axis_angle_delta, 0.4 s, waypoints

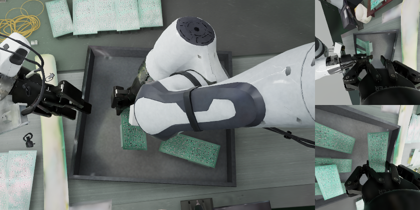R 558 44 80, 4 37 -93, 3 93 37, 59. L 530 154 171, -12 -66 -75, 13 73 -67, 48. Camera 148 37 959, 43 -6 -90, -13 -99 0

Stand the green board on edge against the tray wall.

right position: 0.5 0.7 2.0; rotation: 0.97 -0.06 -0.25 16.3; gripper: 2.0
left position: 0.0 -0.9 -0.2; rotation: -0.03 0.24 -0.97 0.1; gripper: 4.8
